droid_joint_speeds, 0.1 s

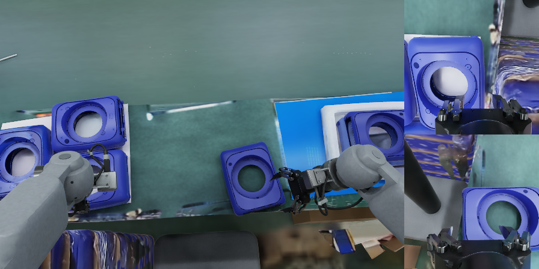R joints -109 -5 75 121 32 -18 -72, 298 -210 94, -7 45 -89, 98 19 2, 86. L joints 73 72 -26 -125 -68 19 42, 314 337 136, -1 22 -97, -100 -9 -2, 48. Camera 182 14 1045, 32 -2 -95, -5 -100 0

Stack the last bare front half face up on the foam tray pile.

[-0.27, -0.20, -0.13, 0.06, 0.02, 0.02, 0.52, 0.01, 0.00, 0.00, 0.00, 0.00, 0.00, 0.00, 0.00, 0.45]
